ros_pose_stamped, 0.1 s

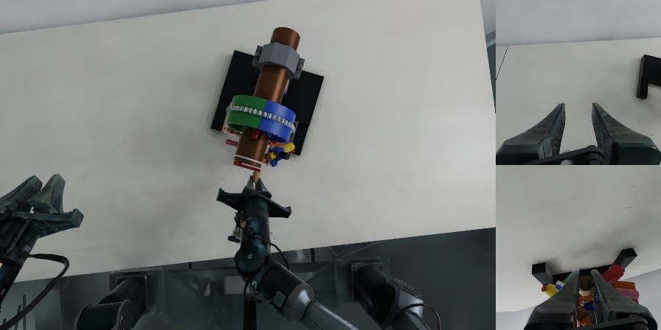R 265 -24 90, 60 -3 -80, 31 93 21, 15. L 291 316 292, 74 3 -67, 4 -100 -1, 34. Camera 296 -17 696, 2 1 -100, -5 -100 -1
right_pose: {position: {x: 0.2653, y: -0.0238, z: 0.0904}, orientation: {x: 0.185, y: 0.929, z: 0.048, w: 0.315}}
right_gripper: {position: 0.0152}
left_pose: {position: {x: 0.2911, y: 0.3159, z: 0.2916}, orientation: {x: -0.914, y: -0.015, z: -0.405, w: 0.010}}
left_gripper: {position: 0.0342}

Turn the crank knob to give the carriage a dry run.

right_pose: {position: {x: 0.2658, y: -0.0183, z: 0.0614}, orientation: {x: 0.187, y: 0.932, z: 0.038, w: 0.307}}
right_gripper: {position: 0.0000}
left_pose: {position: {x: 0.2910, y: 0.3161, z: 0.2915}, orientation: {x: -0.914, y: -0.016, z: -0.405, w: 0.010}}
left_gripper: {position: 0.0344}
